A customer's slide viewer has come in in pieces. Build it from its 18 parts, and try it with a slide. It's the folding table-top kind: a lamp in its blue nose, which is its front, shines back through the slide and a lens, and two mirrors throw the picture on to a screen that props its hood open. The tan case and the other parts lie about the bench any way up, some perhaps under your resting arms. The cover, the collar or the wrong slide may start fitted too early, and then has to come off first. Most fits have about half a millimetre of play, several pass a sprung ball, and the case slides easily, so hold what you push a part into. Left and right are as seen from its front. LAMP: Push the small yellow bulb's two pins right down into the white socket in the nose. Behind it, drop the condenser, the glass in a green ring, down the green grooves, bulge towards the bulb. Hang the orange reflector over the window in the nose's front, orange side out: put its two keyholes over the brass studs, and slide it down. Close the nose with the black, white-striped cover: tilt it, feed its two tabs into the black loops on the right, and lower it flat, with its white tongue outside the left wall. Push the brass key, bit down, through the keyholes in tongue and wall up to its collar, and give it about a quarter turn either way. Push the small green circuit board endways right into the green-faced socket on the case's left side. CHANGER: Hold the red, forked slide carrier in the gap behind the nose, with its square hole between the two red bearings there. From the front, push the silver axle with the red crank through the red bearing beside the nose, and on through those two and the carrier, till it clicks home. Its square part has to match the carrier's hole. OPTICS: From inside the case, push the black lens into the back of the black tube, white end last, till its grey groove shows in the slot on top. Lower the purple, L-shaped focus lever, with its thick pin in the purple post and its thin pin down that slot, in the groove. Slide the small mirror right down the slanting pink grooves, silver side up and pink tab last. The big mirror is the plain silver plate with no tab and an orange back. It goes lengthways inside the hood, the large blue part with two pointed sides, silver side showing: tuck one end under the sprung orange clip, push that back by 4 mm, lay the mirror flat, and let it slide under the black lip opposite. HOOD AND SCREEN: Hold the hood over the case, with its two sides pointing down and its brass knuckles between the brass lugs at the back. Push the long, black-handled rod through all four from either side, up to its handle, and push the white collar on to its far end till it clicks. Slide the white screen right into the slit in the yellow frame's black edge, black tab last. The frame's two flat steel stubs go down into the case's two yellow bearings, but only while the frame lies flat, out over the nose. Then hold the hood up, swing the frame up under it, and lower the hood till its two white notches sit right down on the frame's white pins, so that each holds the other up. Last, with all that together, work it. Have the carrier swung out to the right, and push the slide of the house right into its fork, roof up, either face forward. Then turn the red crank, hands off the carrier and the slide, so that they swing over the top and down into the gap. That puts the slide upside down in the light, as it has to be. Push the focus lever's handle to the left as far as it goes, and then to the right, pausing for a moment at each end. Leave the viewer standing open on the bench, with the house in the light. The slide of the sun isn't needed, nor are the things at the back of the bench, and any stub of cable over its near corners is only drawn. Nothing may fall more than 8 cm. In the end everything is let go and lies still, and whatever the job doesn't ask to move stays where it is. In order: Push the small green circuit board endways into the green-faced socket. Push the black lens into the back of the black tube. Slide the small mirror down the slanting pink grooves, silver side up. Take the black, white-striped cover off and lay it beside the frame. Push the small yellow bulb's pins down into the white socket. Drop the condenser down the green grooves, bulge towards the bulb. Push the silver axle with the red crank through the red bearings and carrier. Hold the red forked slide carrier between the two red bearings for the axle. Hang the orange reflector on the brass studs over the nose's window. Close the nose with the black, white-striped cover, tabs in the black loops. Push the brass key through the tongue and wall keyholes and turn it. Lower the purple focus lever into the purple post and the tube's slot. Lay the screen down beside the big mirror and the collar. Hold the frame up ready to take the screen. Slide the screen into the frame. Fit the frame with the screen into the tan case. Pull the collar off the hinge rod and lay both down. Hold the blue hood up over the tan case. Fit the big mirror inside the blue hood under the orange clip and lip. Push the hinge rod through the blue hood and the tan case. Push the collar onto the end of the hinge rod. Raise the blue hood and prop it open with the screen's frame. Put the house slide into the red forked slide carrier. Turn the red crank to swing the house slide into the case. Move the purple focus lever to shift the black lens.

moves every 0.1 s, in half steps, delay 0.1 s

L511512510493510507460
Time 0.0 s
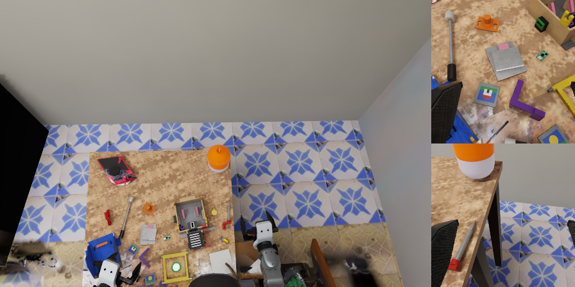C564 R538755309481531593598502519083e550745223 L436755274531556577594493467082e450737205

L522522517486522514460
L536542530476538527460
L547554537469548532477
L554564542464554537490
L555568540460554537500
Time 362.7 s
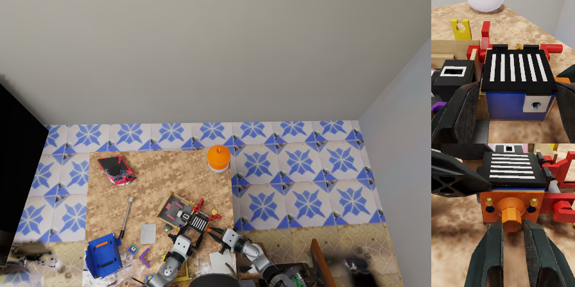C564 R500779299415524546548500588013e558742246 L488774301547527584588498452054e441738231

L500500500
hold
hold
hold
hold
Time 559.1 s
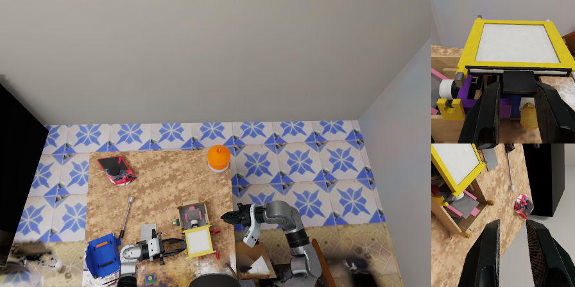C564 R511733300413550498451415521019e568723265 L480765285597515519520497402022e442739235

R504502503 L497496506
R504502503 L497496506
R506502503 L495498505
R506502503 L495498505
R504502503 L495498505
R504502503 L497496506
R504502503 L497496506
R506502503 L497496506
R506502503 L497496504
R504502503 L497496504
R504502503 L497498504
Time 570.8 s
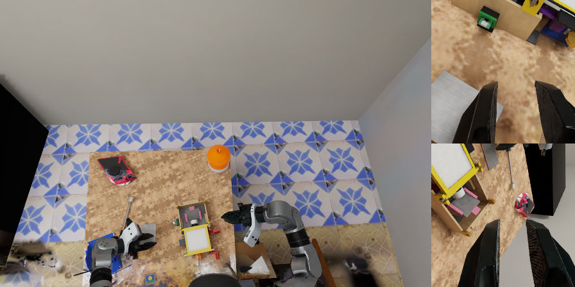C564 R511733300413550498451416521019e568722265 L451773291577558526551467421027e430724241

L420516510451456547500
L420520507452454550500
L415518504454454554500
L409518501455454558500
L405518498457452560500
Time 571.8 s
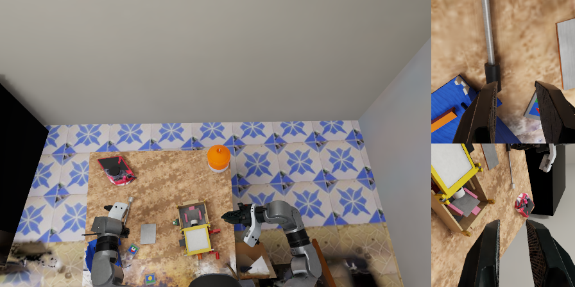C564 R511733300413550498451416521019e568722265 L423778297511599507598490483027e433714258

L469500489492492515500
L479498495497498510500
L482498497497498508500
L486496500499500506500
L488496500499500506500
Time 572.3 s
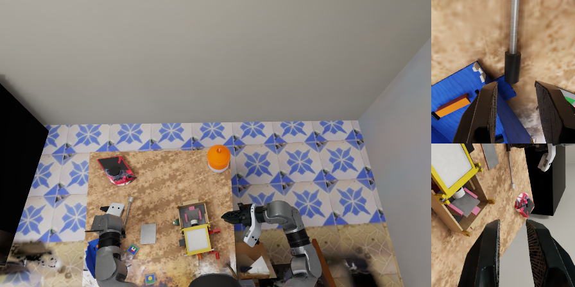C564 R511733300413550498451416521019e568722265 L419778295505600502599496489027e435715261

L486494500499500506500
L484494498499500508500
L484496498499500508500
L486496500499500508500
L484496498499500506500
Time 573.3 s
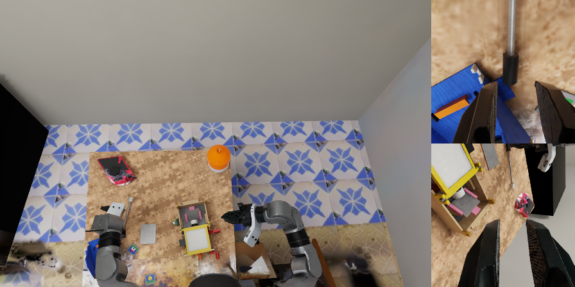C564 R511733300413550498451416521019e568722265 L420778295505600502599495488027e435715261

L486496498499500506500
L486496498499500508500
L486496498499500506500
L486494498499500506500
L486496498499500506500
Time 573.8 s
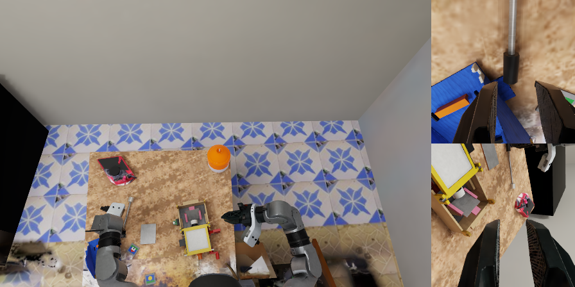C564 R511733300413550498451416521019e568722265 L420778295505600502599496489027e435715261

L486496498499500506500
L484496498499500506500
L484496498499500506500
L484496498499498508500
L484496498499498508500
L486494498499498508500
L488494500
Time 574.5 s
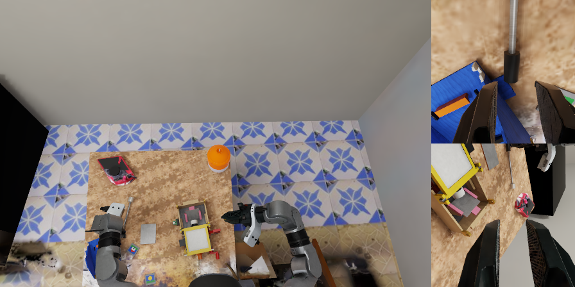C564 R511733300413550498451416521019e568722265 L419778295505600502599496489027e435715261

L488494500
L488496500
L488496500
L488496500
L488496500
L488496500
L488496500
L490496501
L490496501
L492496501
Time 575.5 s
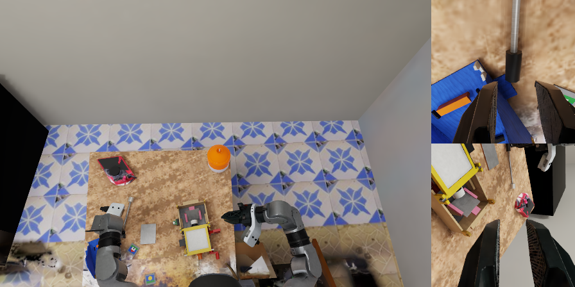C564 R511733300413550498451416521019e568722265 L419778295504600502599497489027e435715261

L492496501
L490496501
L492496501
L492496501
L490496501
L490496501
L490496501
L490496501
L490496501
L494498501500500502500
L496498499
L494498499
L494498499
L492498499
L492498499
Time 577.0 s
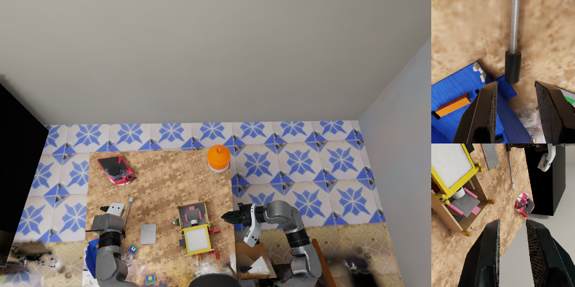C564 R511733300413550498451416521019e568722265 L419778295504600502599496489027e435715261

L492498499
L492498499
L492498499
L492498499
L492498497
L492498499
L494498499
L492498497
L494498499
L494498499
L492498499
L494498499
L494498499
L494498499
L494498499
L494498499
L494498499
L494498499
L494498499
L494498499
L494498499
L494504497502500500500
L494510497
L494512499502498500500
L498508502
L500510500
L500510500
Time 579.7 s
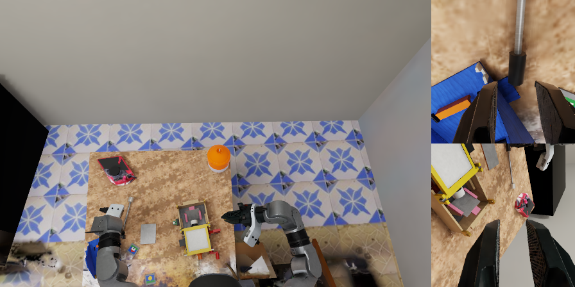C564 R511733300413550498451416521019e568722265 L418780295504600503599497490027e435716261

L498514498
L498512498
L496508497
L496504497
L496502497
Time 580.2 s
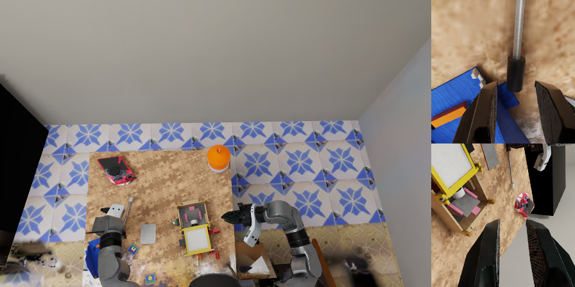C564 R511733300413550498451416521019e568722265 L419782295504600503599496490027e436716261

L496502497
L496502497
L498502498
hold
hold
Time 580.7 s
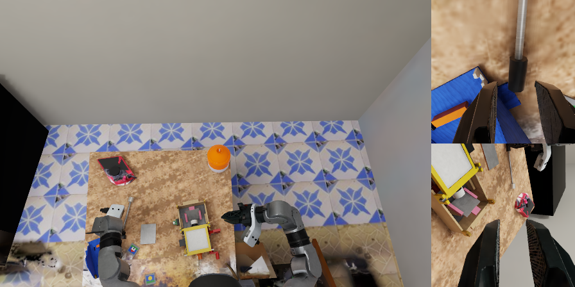C564 R511733300413550498451416521019e568722265 L418782295504600503599496490027e436717261

hold
L498506498
L498510498
L498514498
L496512497
L496512497
L496512497
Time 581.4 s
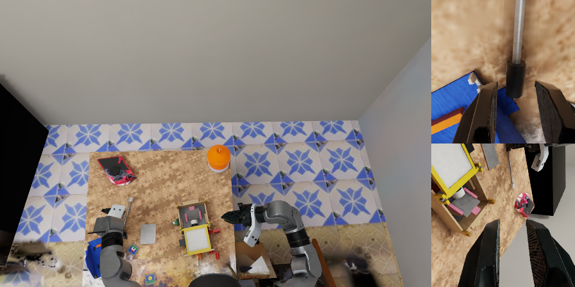C564 R511733300413550498451416521019e568722265 L419784295504600503599496490027e437718262

L496512497
L496510499
L496506499
L494502499
L496500497500502502473
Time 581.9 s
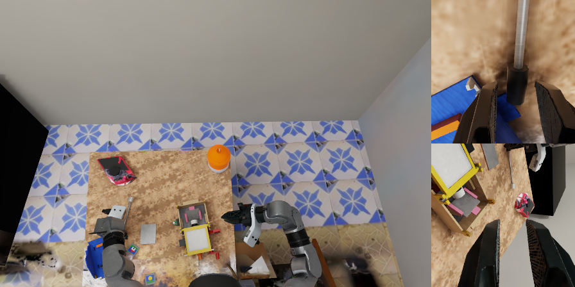C564 R511733300413550498451416521019e568722265 L419786295505600503599496491027e439719263

L496500497500502502473
L500500498500502500486
L500500498500500500487
L498500498500500500487
hold
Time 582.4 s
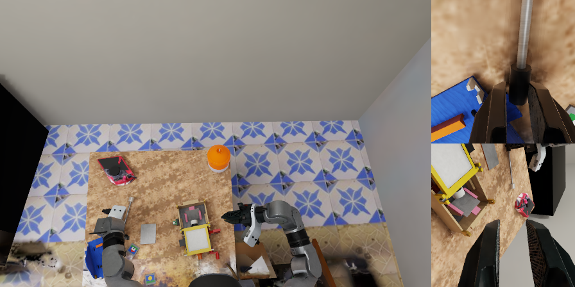C564 R511733300413550498451416521019e568722265 L418786295503600503599497489013e438718262

hold
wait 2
L502484498502500500490
L506466499502504500490
L544454502513518494490
L580452508524532487490
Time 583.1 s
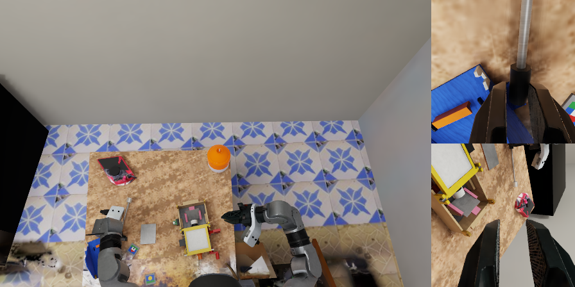C564 R511733300413550498451416521019e568722265 L418783294502600504599499488013e435717259

L620444511535548481490
L644434523544558478490
L652426524548562477490
L650424524548562477490
R491486505512504502513 L638426522543560480490
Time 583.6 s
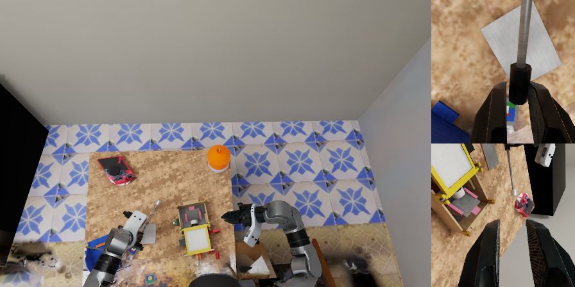C564 R511733300413550498451416521019e568723264 L441774293519596521588493453013e428716245

R482472510526508504513 L625434516537556483490
R467468519549514507507 L602446509528546486490e504510503
R456472526563516509500 L586456505522538487490e507512509
R451500529574520509500 L561464509518528490490
R455524534576522507500 L541472508515520496490
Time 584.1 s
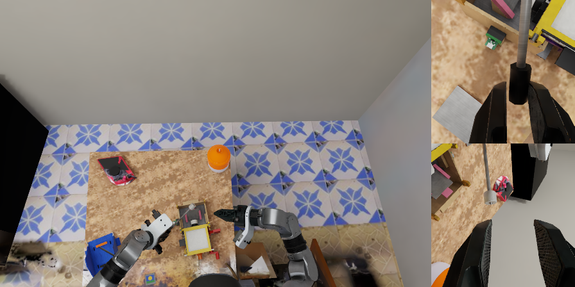C564 R505728303411542518457410501031e566727262 L464763294539587530565497424013e427716244

R463546529566520504500 L527482506508512497490
R474554526555516500500 L516488504507506497490
R483550518539510496500e479528467 L507492505
R486542510527506496500e489516476 L505494505
R490522503515500496500 L503492507
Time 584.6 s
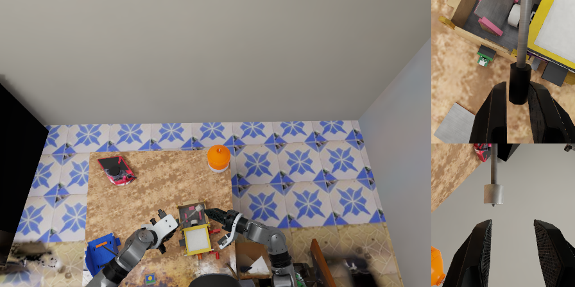C564 R498737308414526543459414470031e557739254 L468762295542586530560498420013e428716245

R490510497506498499500 L503492507
R493504493 L503492507
R493504493 L503492507
R493504493 L503492507
R493502493 L501494504
